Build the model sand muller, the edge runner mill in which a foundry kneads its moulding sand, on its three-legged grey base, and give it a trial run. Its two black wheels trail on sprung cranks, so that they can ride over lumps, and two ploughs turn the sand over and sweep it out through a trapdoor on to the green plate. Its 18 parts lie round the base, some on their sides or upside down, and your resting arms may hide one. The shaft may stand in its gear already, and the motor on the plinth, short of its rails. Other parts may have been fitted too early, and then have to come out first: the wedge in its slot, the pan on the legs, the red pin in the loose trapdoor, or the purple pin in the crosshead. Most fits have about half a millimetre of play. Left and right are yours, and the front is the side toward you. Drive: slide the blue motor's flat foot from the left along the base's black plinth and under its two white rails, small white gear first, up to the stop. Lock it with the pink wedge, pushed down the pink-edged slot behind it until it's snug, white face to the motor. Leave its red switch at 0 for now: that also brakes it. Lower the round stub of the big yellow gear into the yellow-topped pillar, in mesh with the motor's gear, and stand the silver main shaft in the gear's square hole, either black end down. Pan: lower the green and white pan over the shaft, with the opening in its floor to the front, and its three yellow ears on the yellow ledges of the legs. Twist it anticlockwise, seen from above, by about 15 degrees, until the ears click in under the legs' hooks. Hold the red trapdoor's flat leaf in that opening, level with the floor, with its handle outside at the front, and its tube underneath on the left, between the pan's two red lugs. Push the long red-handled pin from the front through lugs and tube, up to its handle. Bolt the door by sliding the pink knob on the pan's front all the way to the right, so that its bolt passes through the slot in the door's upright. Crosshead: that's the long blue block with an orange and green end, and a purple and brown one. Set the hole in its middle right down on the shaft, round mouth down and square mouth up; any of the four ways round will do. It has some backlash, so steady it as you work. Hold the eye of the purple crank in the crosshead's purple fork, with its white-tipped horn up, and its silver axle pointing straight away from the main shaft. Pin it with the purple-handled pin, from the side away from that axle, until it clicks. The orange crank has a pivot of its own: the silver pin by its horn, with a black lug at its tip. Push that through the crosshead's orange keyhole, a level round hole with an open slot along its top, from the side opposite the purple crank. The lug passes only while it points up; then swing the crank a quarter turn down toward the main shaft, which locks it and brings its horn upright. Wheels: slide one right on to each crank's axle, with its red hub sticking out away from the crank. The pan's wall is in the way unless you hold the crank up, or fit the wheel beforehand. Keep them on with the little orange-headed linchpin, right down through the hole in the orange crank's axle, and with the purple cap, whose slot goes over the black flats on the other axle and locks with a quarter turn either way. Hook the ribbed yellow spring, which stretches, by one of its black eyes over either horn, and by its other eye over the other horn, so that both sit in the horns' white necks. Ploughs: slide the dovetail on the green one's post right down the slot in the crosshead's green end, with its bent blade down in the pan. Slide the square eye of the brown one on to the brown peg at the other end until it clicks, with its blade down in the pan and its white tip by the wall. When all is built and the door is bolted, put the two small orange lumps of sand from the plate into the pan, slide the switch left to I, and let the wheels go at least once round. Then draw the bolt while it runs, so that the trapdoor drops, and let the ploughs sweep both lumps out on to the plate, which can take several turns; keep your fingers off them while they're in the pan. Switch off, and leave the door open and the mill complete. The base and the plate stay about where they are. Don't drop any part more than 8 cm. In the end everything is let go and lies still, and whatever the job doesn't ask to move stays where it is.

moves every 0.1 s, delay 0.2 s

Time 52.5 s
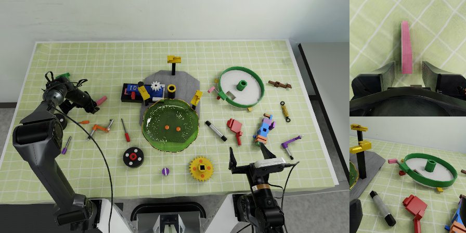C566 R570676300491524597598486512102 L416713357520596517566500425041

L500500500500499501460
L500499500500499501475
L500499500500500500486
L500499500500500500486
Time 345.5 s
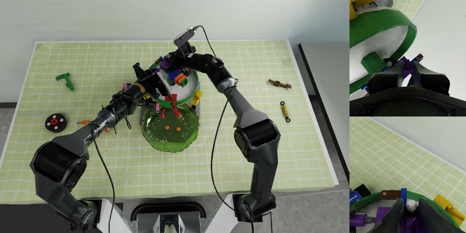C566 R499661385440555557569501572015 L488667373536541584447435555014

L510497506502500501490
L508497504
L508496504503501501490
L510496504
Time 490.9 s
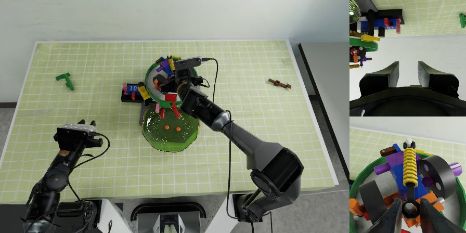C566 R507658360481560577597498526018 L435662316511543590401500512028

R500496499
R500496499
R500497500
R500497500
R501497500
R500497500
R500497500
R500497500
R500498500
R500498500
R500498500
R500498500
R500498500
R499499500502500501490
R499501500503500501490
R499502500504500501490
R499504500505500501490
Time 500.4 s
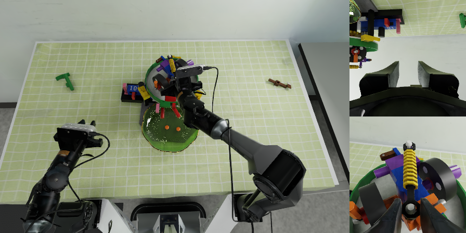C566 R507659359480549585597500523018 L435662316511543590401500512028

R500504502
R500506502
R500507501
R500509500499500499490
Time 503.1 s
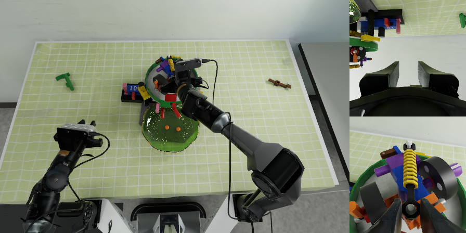C566 R507658360480558579597498526018 L435662316511543590401500512028

R500498498
R500498499
R500498499
R500498499
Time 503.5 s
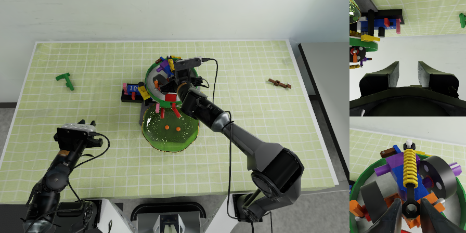C566 R507658360480559578597498526018 L435662316511543590401500512028

R500498499
hold
hold
hold
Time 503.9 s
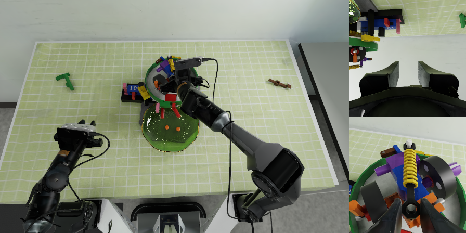C566 R507657359481560578597498526018 L435662316511543590401500512028

hold
R500501499501500500490
R500503499503500500490
R500504499504500501490
R500505499505500501490
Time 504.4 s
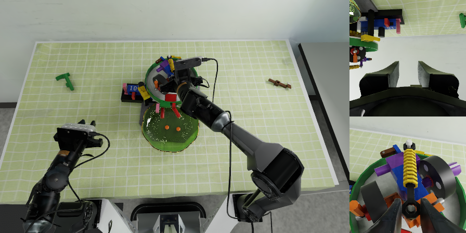C566 R507657359481560578597498525018 L435662316511543590401500512028

R499506499505500502490
R499505499505500502490
R500505499505499502490
R500505498505499502490
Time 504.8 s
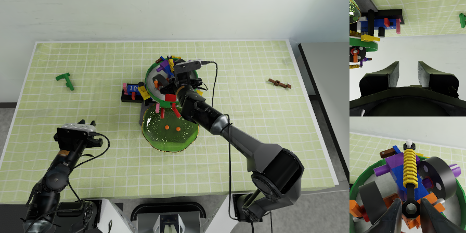C566 R507659360481555581597497525018 L435662316511543590401500512028

R500505499504499502490
R500505500503500501490
R500505500
R500505500
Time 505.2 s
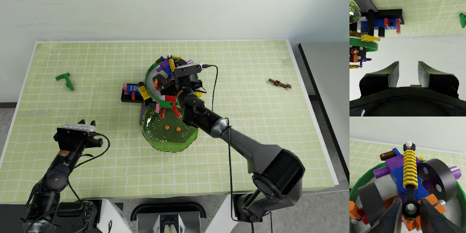C566 R507659360480551584597498524018 L435662316511543590401500512028

R500505500
R499505500
R499505500
R500504500
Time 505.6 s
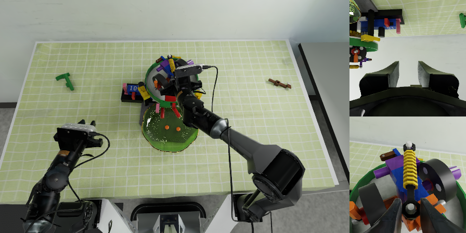C566 R507659360480549585597498523018 L435662316511543590401500512028

R500504500
R500504500
R500506500
R500507500
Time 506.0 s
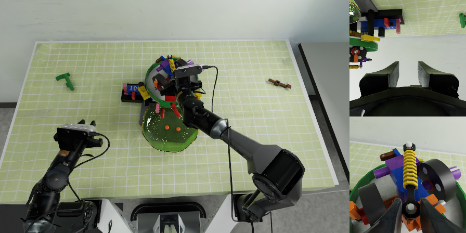C566 R507659360480549585597498524018 L435662316511543590401500512028

R500508499
R500510499498500499490
R501511500
R501512500497501499490
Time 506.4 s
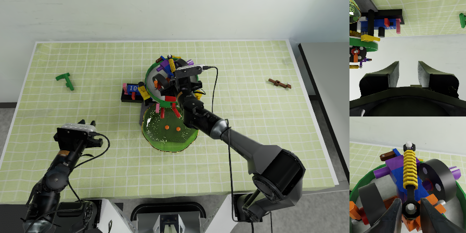C566 R507659360480549585597498524018 L435662316511543590401500512028

R501512499497501499490
R501512500
R500512500
R500511499
R500511499
R500512499
R500512499
R500511499
R500510499
R500508499496500499490
R500505499495500498490
R500503499494500498490
R500501499494500498490
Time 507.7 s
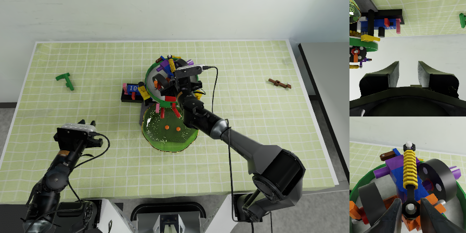C566 R507659360480549585597498524018 L435662316511543590401500512028

R500498499494500498490
R501496499495500498490
R501495499495500499490
R501494498495500499490
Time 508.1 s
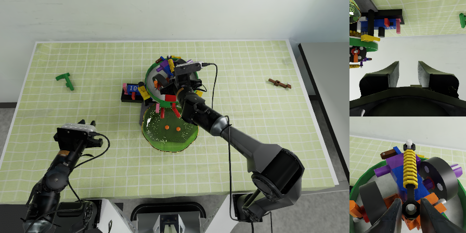C566 R506659360480554582597498525018 L435662316511543590401500512028

R501493498496500499490
R500493497496500499490
R500493496
R500494496
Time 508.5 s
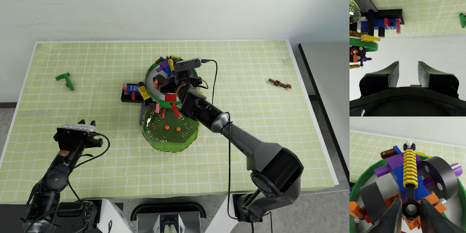C566 R506658360480558579597498526018 L435662316511543590401500512028

R501494497
R501494497
R501494497
R501494498
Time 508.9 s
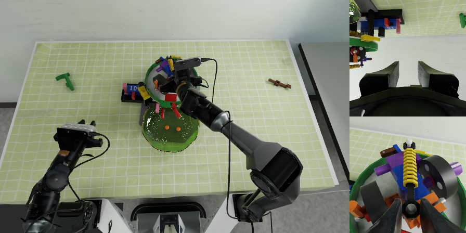C566 R506658360481560578597498526018 L435662316511543590401500512028

R501495498
R501495498
R501496499
R501496500
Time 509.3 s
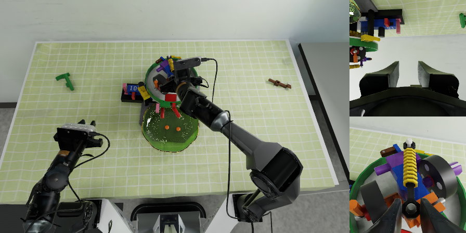C566 R507658360481560577597498525018 L435662316511543590401500512028

R501497500
R500497500
R500498500
hold
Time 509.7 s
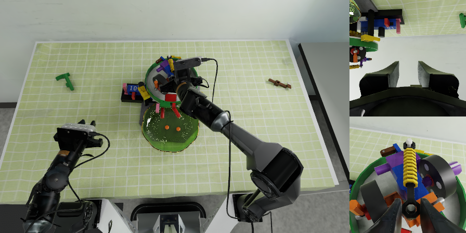C566 R507657359481561577597498525018 L435662316511543590401500512028

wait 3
R500500500502500501490
R500502500503500501490
R500504500504500501490
R499505500505499501490
R499505500505499501490
R499505500505499501490
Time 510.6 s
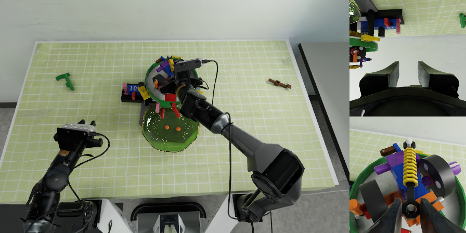C566 R507658359482558579597497525018 L435662316511543590401500512028

R499505500505500502490
R499505500505500502490
R499504502505500502490
R499504503504499501490
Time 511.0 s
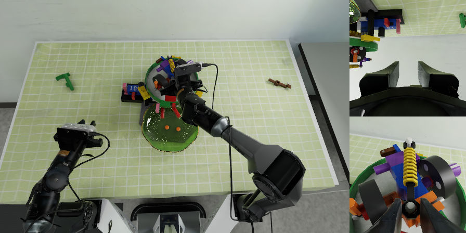C566 R507659359481554582597497524018 L435662316511543590401500512028

R499504503
R499503502
R499503501
R500504501
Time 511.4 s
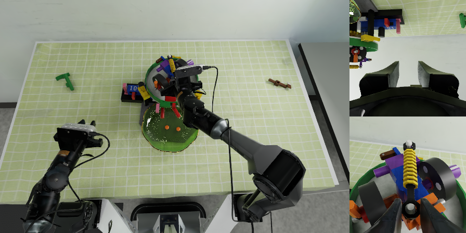C566 R507659359480550584597498524018 L435662316511543590401500512028

R500504501
R500503501
R500503501
R500503501
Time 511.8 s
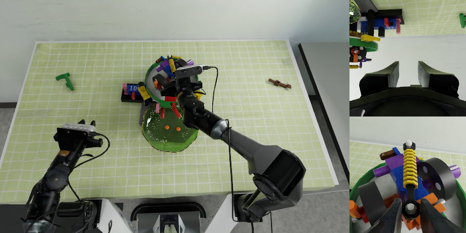C566 R507659359480550585597498524018 L435662316511543590401500512028

R500503501
R500503501
R500502501
R500502500
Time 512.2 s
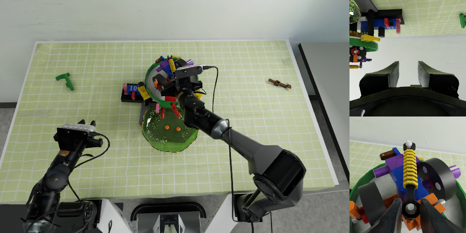C566 R507659359479549585597498524018 L435662316511543590401500512028

R500504500
R500506500
R500507499499501499490
R500508499
R500510499
R500512498498501499490
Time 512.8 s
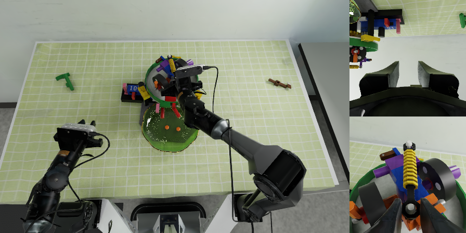C566 R507659359479549585597498525018 L435662316511543590401500512028

R500511498
R501511499
R501511499497501499490
R500511498497501499490
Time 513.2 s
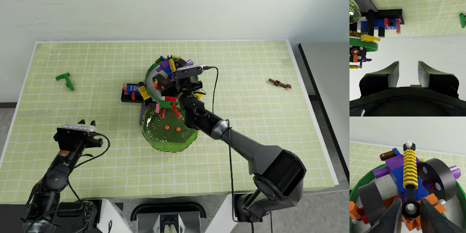C566 R507659359479549585597499525018 L435662316511543590401500512028

R501511499498501498490
R501511499497501498490
R500511498497501499490
R500511499
R500508499496500499490
R500506499495500498490
R500503499494501498490
R500501499494501499490
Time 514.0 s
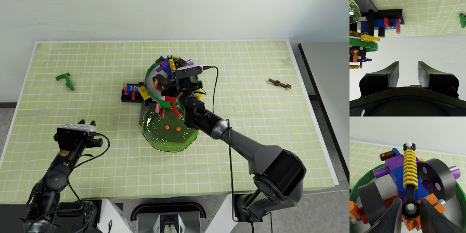C566 R507659359479549585597497525018 L435662316511543590401500512028

R499499498494501499490
R499497498494501499490
R499495498494501500490
R499493498494501500490
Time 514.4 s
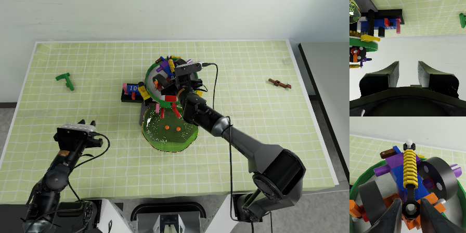C566 R507659360479554582596497526018 L435662316511543590401500512028

R498493498495501500490
R498493497496501500490
R498493496497501501490
R498494496
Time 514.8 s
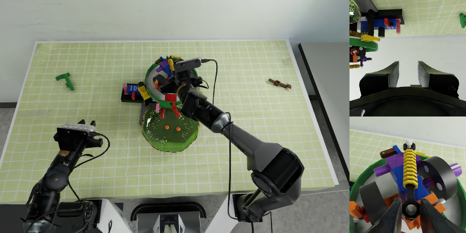C566 R507658360480558579596497527018 L435662316511543590401500512028

R498494496
R499495496
R499495497
R499495497
